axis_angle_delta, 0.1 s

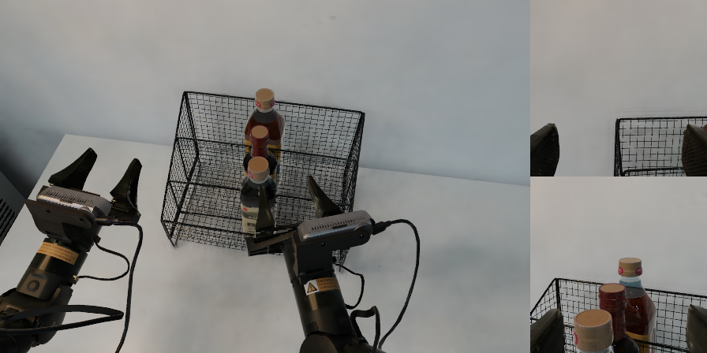R 341 -11 314, 93 36 9, 36 -93 0, 65. L 347 247 321, 98 -13 12, -14 -99 0, 65. Camera 23 -25 781, 58 8 -81, 14 -99 0

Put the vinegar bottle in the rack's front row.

right position: -0.6 -0.7 -1.0; rotation: -0.47 0.86 0.18 2.9; gripper: 6.6
left position: 0.0 0.0 0.0; gripper: 6.6
